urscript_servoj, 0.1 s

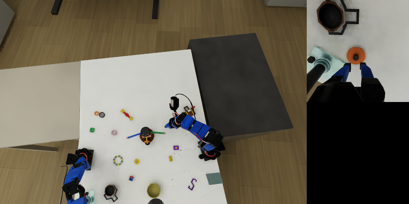R joints 55 2 16 71 50, 132 -152 57, 1 3 -100, 8 -100 -3, 52. L joints 66 33 -31 89 23, -243 226 56, 2 1 -100, -80 -60 -2, 21. Camera -25 -43 894, 33 -1 -94, -8 -100 -1
servoj([0.9557, 0.0263, 0.2709, 1.2470, 0.8714]) # right
rq_move(139) # right
servoj([1.1466, 0.5822, -0.5415, 1.5486, 0.3967]) # left
rq_move(208) # left

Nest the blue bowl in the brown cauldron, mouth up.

servoj([0.9722, 0.0808, 0.1938, 1.2719, 0.8895]) # right
rq_move(137) # right
rq_move(207) # left
